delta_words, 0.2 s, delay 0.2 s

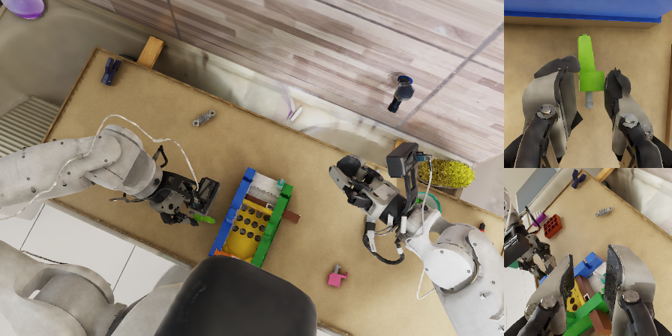R 157 816 174, -73 22 65, 64 58 51, 24. L -121 985 106, 53 78 -34, -38 -14 -91, 19. Camera 1060, 0 98 21, 100 0 0

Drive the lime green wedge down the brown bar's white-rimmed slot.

R left 10 down 3 away 6 tipaway 0 close 1 L right 21 up 42 away 40 tipaway 3 tipright 3 close 19
